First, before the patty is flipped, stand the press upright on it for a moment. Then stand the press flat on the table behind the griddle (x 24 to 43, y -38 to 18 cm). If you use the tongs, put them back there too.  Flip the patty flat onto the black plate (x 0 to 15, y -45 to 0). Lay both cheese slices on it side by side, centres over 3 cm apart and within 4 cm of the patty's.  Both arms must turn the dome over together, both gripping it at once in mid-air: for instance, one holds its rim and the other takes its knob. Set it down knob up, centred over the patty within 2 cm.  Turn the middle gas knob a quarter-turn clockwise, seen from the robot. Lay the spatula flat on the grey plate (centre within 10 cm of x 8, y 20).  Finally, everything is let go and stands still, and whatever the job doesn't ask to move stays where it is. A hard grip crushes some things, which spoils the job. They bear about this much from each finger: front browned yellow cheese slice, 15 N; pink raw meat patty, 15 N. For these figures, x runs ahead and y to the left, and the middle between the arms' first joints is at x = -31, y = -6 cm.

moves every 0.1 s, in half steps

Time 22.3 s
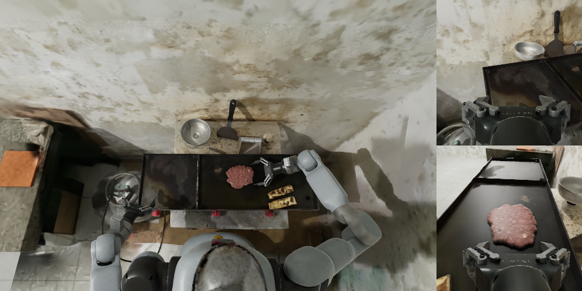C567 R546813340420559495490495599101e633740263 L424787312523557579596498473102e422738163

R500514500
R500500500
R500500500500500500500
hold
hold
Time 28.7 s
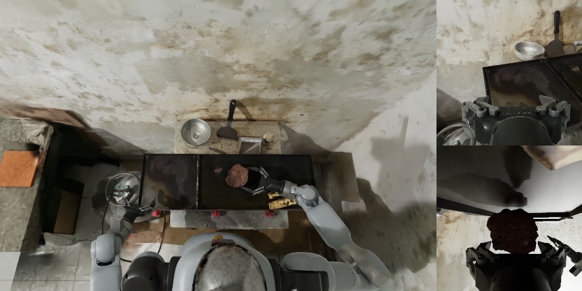C567 R533792332407517531469505405095e636745230 L424787312523557579596498473102e422738163

R522552490494500485500
R526556487492500477500
R524556488489502474500
R514552490492500475500
R508552490492500477505
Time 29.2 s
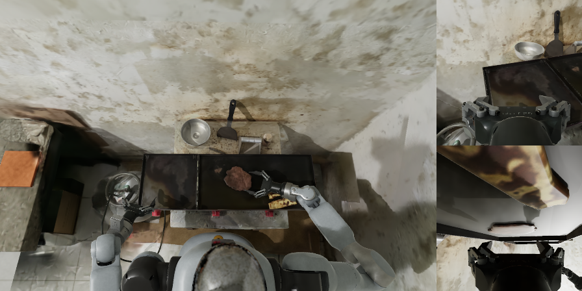C567 R538806330412537531468504405089e638742230 L424787312523557579596498473102e422738163

R504536493494500483514
R500520494497498488513
R501508498500498494510
R501504496
R514482492498500492500
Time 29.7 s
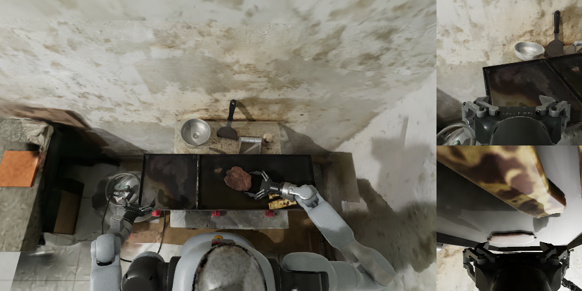C567 R539810330415544530469505405101e638742231 L424787312523557579596498473102e422738163

R526460487494500485500
R532446488495500481500e538418503
R529446486495500481500e534418504
R515468488497498488500
R502488493
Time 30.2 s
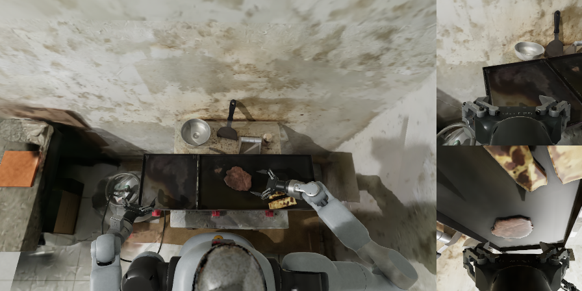C567 R545799328422556529468504405101e645726231 L424787312523557579596498473102e422738163

R498502494
R501504496
R501504496
R501504496
R501502496
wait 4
R522502496501490496495
R544506493501480489495
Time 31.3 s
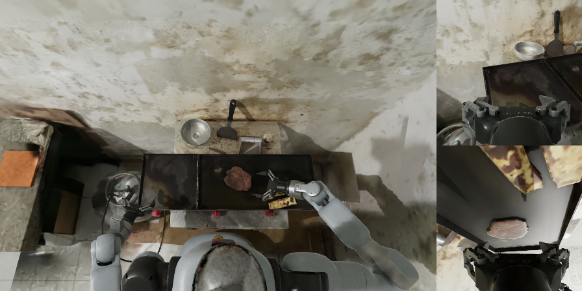C567 R547800325422558523475504403099e645725232 L424787312523557579596498473102e422738163

R570508500502478485490
R576506499500476485490
R555504504501484489490
R553504505501484489490
R564508492501476487490
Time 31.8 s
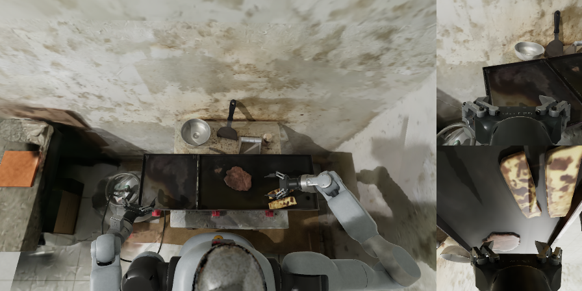C567 R560801323425566508494506400085e646724234 L424787312523557579596498473102e422738163

R551504505502486491490
R551504505501484489490
R560506493501476487490e501492527
R549500506502484491490e504484522
R546502503501486489490
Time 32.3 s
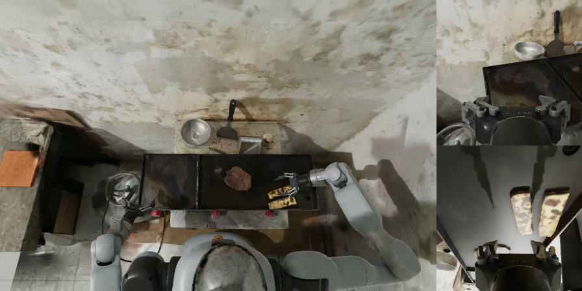C567 R576803321432573495515506401066e646722239 L424787312523557579596498473102e422738163

R545504499501484489490
R542502502500486492490
R532502502500490494490
R526502504501492496492e505478517
R521502501501492498500e506474517
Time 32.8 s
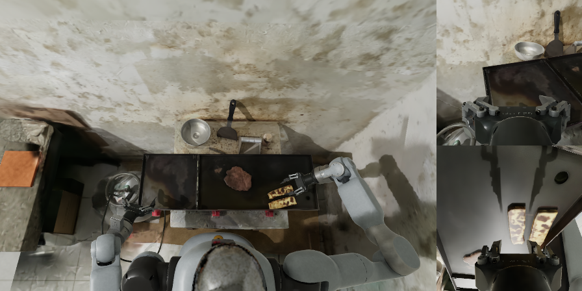C567 R584804319438577487527505404051e646721243 L424787312523557579596498473102e422738163

R523500502501494496500
R517500502501496496500
R513500503501496498500
R513500501499496498500e503482512
R513500503499496498500e504480514
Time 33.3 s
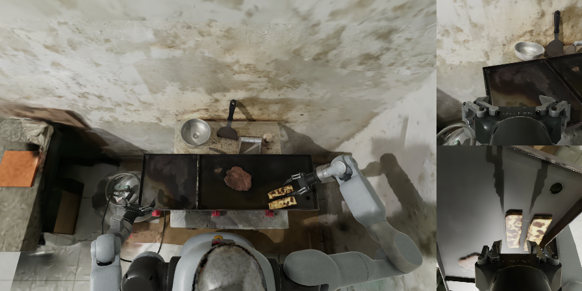C567 R587804319441579484531504405050e647719245 L424787312523557579596498473102e422738163

R514500505
R507498504
R503498503
R503498503
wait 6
R487516497
R474532496
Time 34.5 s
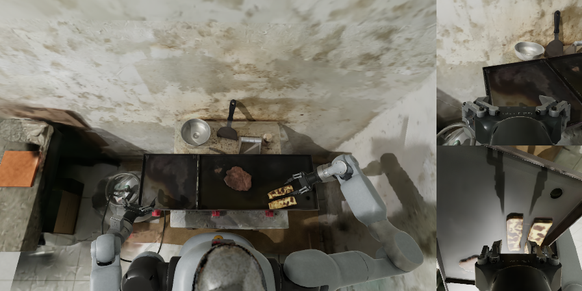C567 R588806320442580485531505405050e647717246 L424787312523557579596498473102e422738163

R468536490
R473530491e500496508
R480524493e501490510
R484518494
R491510496500500500495
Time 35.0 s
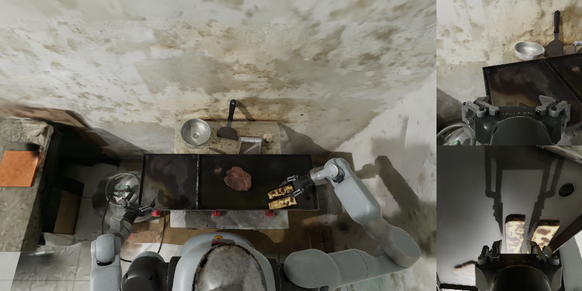C567 R584812318441579484531504405050e646718248 L424787312523557579596498473102e422738163

R493504498500500500495
R495502497500500500494
R495502497500500500494
R498502499499500498494
R499502498499500498494
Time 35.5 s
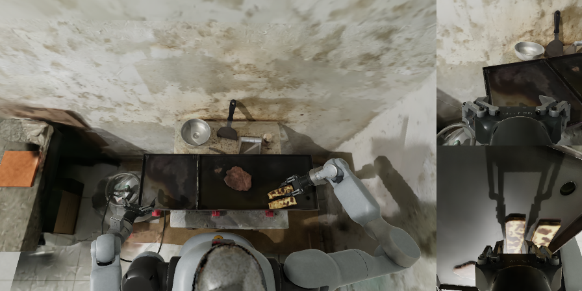C567 R583812318442580484531504405041e646718248 L424787312523557579596498473102e422738163

R498500499500500500494
R498500499500500500494
R500500500500500500494
R500500500500500500494
R500500500500500500494
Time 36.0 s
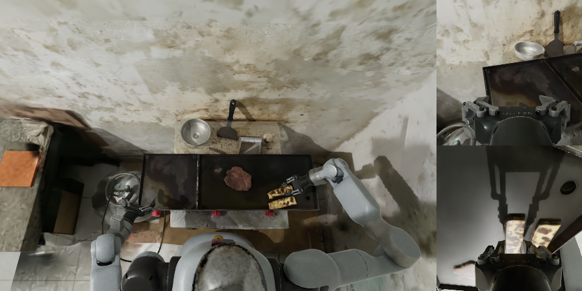C567 R583812318442580484531504405035e646718248 L424787312523557579596498473102e422738163

R500500500500500500495
R500500500500500500507
R500480500
R500458500
R501444504
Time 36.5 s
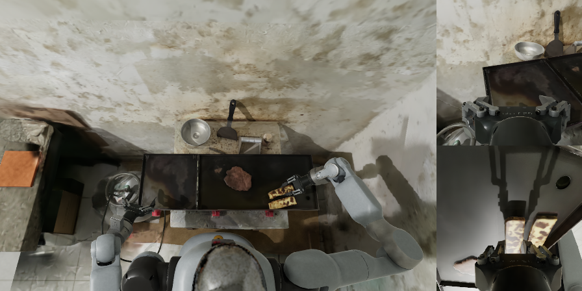C567 R583808317442580484531504405035e647716247 L424787312523557579596498473102e422738163

R499444504
R499468504
R499488504
Re501490504
Re501490504
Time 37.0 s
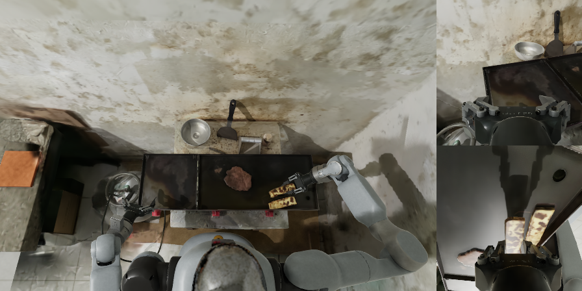C567 R583802318442580484531504405035e648713246 L424787312523557579596498473102e422738163

hold
hold
hold
hold
hold
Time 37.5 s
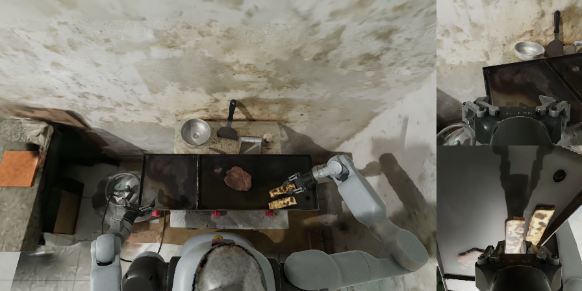C567 R583802318442580484532504405035e648713246 L424787312523557579596498473102e422738163

hold
R470498506500506500500
R441498511500510500500
R450498505
R448498505501506502500
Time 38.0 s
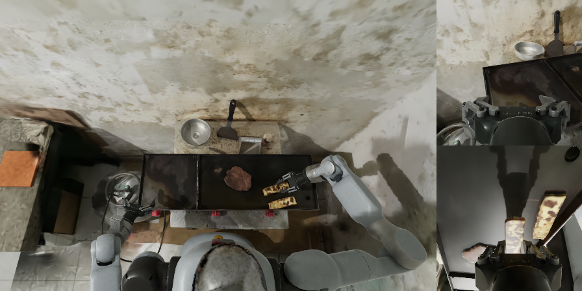C567 R574802320441580488526505404035e647714247 L424787312523557579596498473102e422738163

R439498512500512500500
R423498507499510502500
R451500502
R453500502500506500500
R440500509500512500500e495502520
